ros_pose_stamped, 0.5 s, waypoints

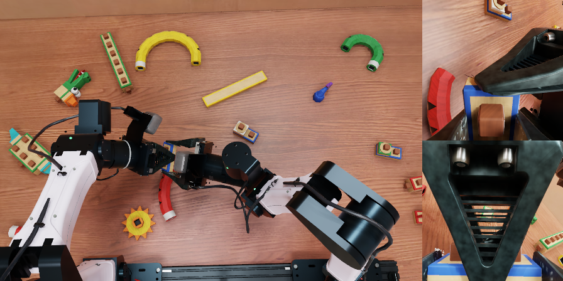R 260 124 137, 30 94 -17, 88 -20 43, 66. L 262 131 140, 17 -71 -68, -45 -67 59, 31. Camera 19 24 908, 34 1 -94, -2 -100 -1
right_pose: {position: {x: 0.2602, y: 0.1244, z: 0.1371}, orientation: {x: -0.500, y: -0.577, z: -0.593, w: 0.255}}
right_gripper: {position: 0.0663}
left_pose: {position: {x: 0.2624, y: 0.1307, z: 0.1398}, orientation: {x: 0.898, y: -0.183, z: 0.167, w: 0.362}}
left_gripper: {position: 0.0309}

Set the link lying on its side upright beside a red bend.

right_pose: {position: {x: 0.2495, y: 0.1009, z: 0.1442}, orientation: {x: -0.497, y: -0.578, z: -0.595, w: 0.253}}
right_gripper: {position: 0.0915}
left_pose: {position: {x: 0.2613, y: 0.1307, z: 0.1379}, orientation: {x: 0.898, y: -0.185, z: 0.167, w: 0.362}}
left_gripper: {position: 0.0000}
